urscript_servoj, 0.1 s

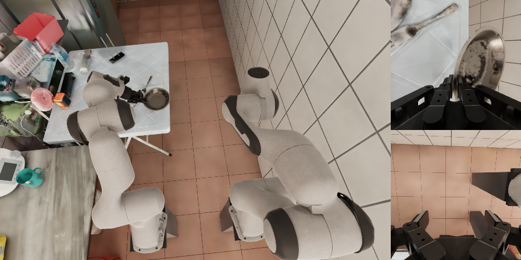R joints 0 -40 1 -154 0 111 44, 319 -245 307, -5 -1 -100, -100 -3 5, 85. L joints 9 40 5 -94 -48 114 -3, 660 266 113, 3 -65 -76, -2 -76 65, 7. Camera -146 4 1164, 48 -3 -88, -10 -100 -2
servoj([0.0055, -0.7009, 0.0177, -2.6942, -0.0021, 1.9451, 0.7756]) # right
rq_move(0) # right
servoj([0.1551, 0.6914, 0.0939, -1.6329, -0.8464, 1.9915, -0.0467]) # left
rq_move(234) # left

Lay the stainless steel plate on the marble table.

servoj([0.1523, 0.6479, 0.1061, -1.6569, -0.8144, 1.9423, -0.0949]) # left
rq_move(254) # left
